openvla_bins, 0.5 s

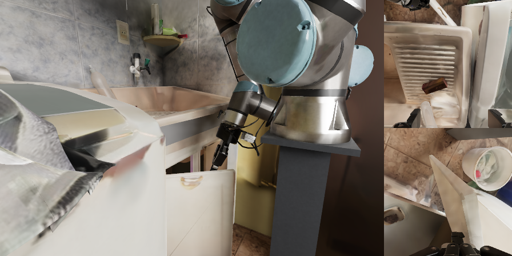R 71 150 634, -38 93 -1, -4 -3 -100, 0. L -92 -410 482, -38 82 42, -53 17 -83, 88. Camera 660, 0 -98 -20

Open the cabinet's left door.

127 132 108 119 106 126 2 128 128 128 128 128 128 255
